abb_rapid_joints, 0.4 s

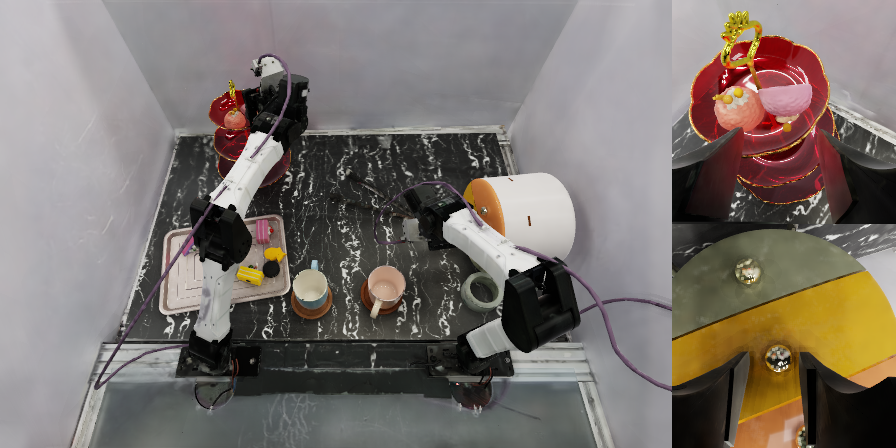R joints 25 84 60 -55 37 -70, 294 -315 142, 39 -49 -78, 92 12 38, 40. L joints -22 129 133 -30 -58 -18, 574 210 283, 77 60 -23, 59 -80 -10, 59. Camera -168 -4 953, 51 2 -86, 0 -100 -2
T_ROB_R: MoveAbsJ [25.1,83.8,59.9,-55.0,37.1,-70.2], vmax, fine, tool0;
T_ROB_R: g_MoveTo 39.9;
T_ROB_L: MoveAbsJ [-22.1,129.1,132.5,-30.5,-57.8,-17.6], vmax, fine, tool0;
T_ROB_L: g_MoveTo 58.8;

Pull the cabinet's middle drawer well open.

T_ROB_R: MoveAbsJ [24.9,82.9,60.0,-53.8,35.7,-70.2], vmax, fine, tool0;
T_ROB_R: g_MoveTo 40.1;
T_ROB_L: MoveAbsJ [-22.6,114.7,115.6,-37.4,-46.7,-16.8], vmax, fine, tool0;
T_ROB_L: g_MoveTo 59.2;
